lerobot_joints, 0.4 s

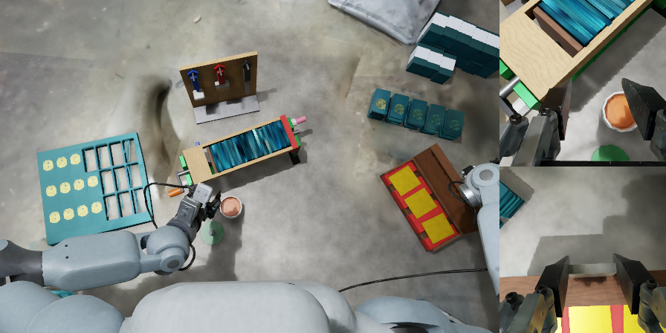R joints -82 30 36 85 114 -21 56, 332 -671 190, 19 -38 -91, -89 -45 0, 40. L joints 32 -33 63 -123 -69 11 -51, 324 91 207, 58 -26 -77, -43 -90 -2, 45. Camera 126 -12 1329, 23 -1 -97, -3 -100 0
{"right_j1.pos": -82.2, "right_j2.pos": 30.1, "right_j3.pos": 35.5, "right_j4.pos": 85.2, "right_j5.pos": 114.3, "right_j6.pos": -20.8, "right_j7.pos": 56.2, "right_grip.pos": 39, "left_j1.pos": 31.8, "left_j2.pos": -33.2, "left_j3.pos": 63.2, "left_j4.pos": -122.8, "left_j5.pos": -69.4, "left_j6.pos": 10.9, "left_j7.pos": -51.5, "left_grip.pos": 44}

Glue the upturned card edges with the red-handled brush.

{"right_j1.pos": -82.2, "right_j2.pos": 30.1, "right_j3.pos": 35.5, "right_j4.pos": 85.2, "right_j5.pos": 114.3, "right_j6.pos": -20.8, "right_j7.pos": 56.2, "right_grip.pos": 33, "left_j1.pos": 30.4, "left_j2.pos": -39.9, "left_j3.pos": 56.0, "left_j4.pos": -120.4, "left_j5.pos": -77.4, "left_j6.pos": 12.5, "left_j7.pos": -60.2, "left_grip.pos": 44}
